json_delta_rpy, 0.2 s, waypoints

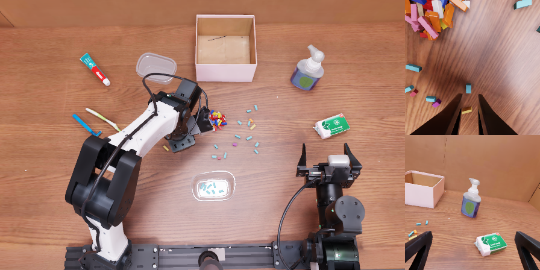R 242 -269 178, 99 -9 -10, -7 -98 21, 91. L 318 94 42, 3 -2 -100, -93 -37 -2, 17. Camera 24 31 909, 34 0 -94, -2 -100 0

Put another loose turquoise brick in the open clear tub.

{"right": {"position": {"x": 0.0, "y": 0.0, "z": 0.3}, "rotation": {"roll": 0.0, "pitch": -0.1, "yaw": 0.0}}, "left": {"position": {"x": 3.5, "y": 0.4, "z": -4.0}, "rotation": {"roll": 0.0, "pitch": -0.3, "yaw": 0.6}, "grip": 0.20}}
